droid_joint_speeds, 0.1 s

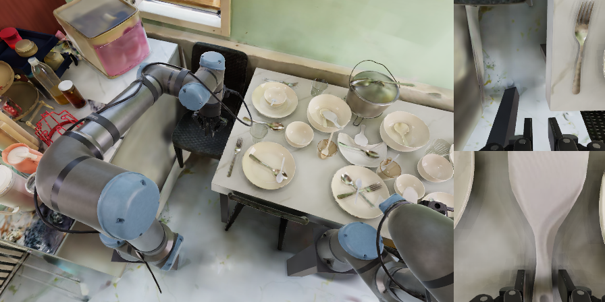R joints -144 -77 -157 -27 100 -43, 93 -660 17, 25 -4 -97, -18 -98 0, 35. L joints -108 -93 -102 -88 90 -3, 376 120 207, -18 5 -98, -27 -96 0, 19. Camera -177 30 1049, 49 2 -87, 5 -100 0

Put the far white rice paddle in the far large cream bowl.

[0.01, 0.01, 0.01, -0.02, 0.00, 0.01, 1.00, 0.13, 0.21, -0.05, -0.01, 0.02, 0.12, 0.78]
